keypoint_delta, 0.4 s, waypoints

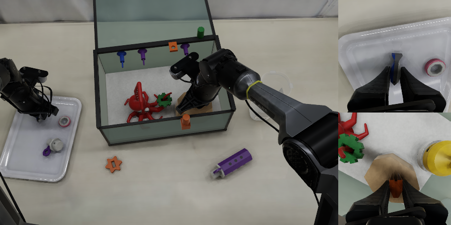R 67 752 368, -11 99 13, 78 1 63, 20. L -391 825 361, 1 100 -3, 95 -2 -30, 17. Camera 852, -1 92 40, 100 1 0

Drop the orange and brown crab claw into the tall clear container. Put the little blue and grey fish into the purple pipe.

R501468499515500513484499488 L500471501482501511513500501
